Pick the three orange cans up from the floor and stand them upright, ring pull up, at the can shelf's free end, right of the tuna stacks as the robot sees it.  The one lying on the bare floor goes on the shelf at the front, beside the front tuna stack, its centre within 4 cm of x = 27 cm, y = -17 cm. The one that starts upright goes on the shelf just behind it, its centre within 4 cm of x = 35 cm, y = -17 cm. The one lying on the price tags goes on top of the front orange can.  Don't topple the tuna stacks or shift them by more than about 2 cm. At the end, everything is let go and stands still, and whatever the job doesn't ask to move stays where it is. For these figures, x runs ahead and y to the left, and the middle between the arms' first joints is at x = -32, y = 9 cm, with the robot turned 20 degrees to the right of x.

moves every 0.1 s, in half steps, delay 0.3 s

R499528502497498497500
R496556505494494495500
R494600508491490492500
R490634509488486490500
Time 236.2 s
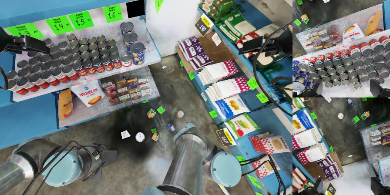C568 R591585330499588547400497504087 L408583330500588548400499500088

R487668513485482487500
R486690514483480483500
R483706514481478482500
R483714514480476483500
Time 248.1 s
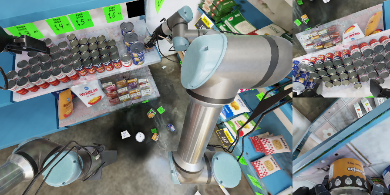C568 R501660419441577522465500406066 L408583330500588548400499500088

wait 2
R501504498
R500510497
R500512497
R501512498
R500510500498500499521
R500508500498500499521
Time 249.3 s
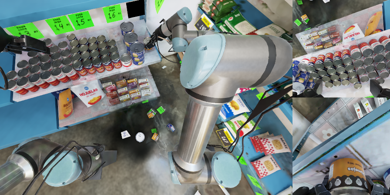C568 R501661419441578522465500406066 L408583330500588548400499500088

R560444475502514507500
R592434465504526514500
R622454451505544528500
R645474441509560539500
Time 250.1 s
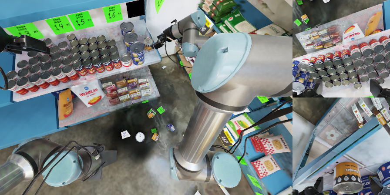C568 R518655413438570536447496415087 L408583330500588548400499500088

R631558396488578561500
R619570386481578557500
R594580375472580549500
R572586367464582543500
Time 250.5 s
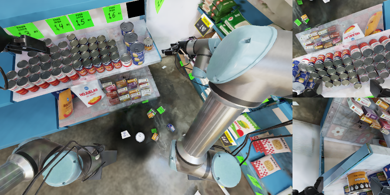C568 R536659403438554556425480436087 L408583330500588548400499500088

R544590362459584531500
R523592357454584521500
R503592356453586510500
R484592357451586503500
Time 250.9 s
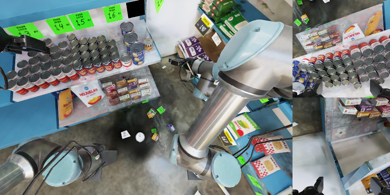C568 R547670388448550569415458468087 L408583330500588548400499500088

R471592356454588496500
R463592357456590490500
R457592358462592484500
R453592357467592480500
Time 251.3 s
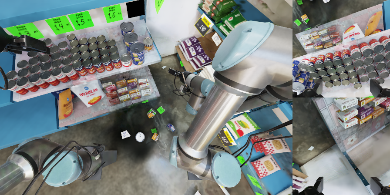C568 R547681371472564572413452509087 L408583330500588548400499500088

R450596354472594477500
R448600353476594475500
R455618351480594483500
R461632347484592492500
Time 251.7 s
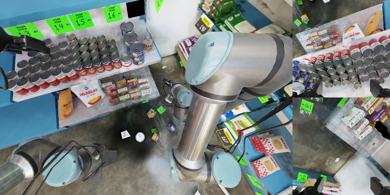C568 R541694354503577564421462549087 L408583330500588548400499500088

R469652349484586507500
R478666351482580522500
R480676353480578530500
R481682354475576536500
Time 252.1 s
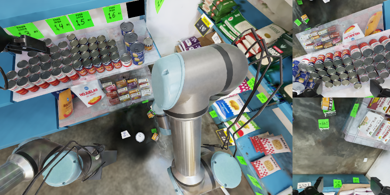C568 R535709336530582549445472579087 L408583330500588548400499500088

R478686351471578535500
R475686349467580533500
R472686349466580529500
R469686349464580525500
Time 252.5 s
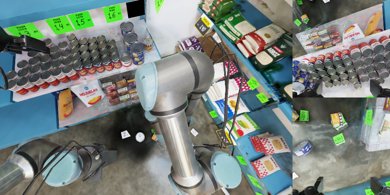C568 R533731319531590532477475594087 L408583330500588548400499500088

R468686351463580519500
R468688354463578513500
R469686362464574509500
R473682370466568503500
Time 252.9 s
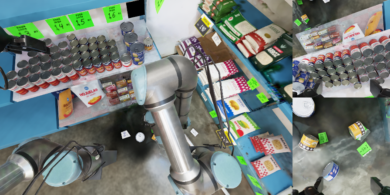C568 R529753301527596508512488599087 L408583330500588548400499500088

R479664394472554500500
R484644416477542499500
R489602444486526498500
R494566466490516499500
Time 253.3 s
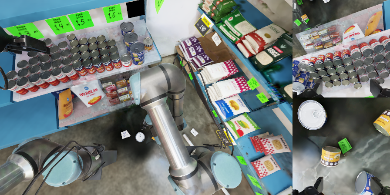C568 R526776285522596486541503591087 L408583330500588548400499500088

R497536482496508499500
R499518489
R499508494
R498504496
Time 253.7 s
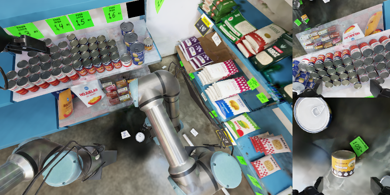C568 R524787279521595478551508586087 L408583330500588548400499500088

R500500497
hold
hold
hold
